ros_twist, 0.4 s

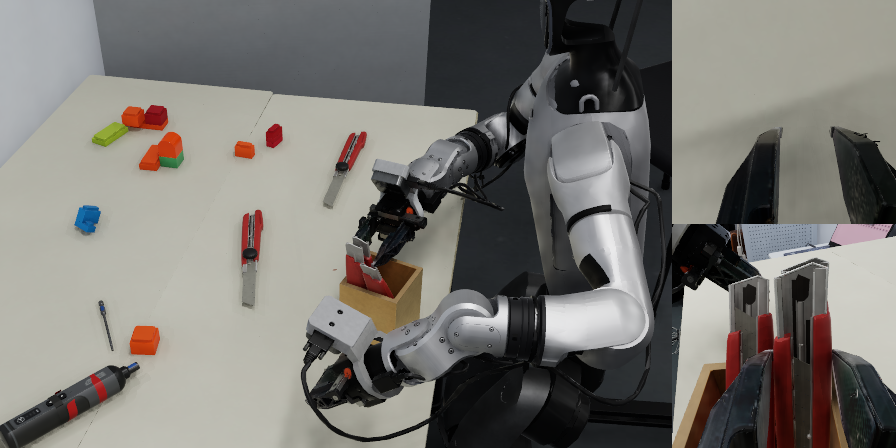R 241 132 124, 29 95 -11, 95 -30 -6, 26. L 259 322 75, 71 -18 -68, -24 -97 1, 23. Camera 87 1010 819, 17 -79 -59, -98 -21 0

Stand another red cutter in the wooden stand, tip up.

right_twist: {linear: {x: 0.003, y: 0.000, z: 0.001}, angular: {x: 0.00, y: 0.00, z: 0.00}}
right_gripper: {position: 0.009}
left_twist: {linear: {x: 0.000, y: 0.000, z: 0.000}, angular: {x: 0.00, y: 0.00, z: 0.00}}
left_gripper: {position: 0.024}
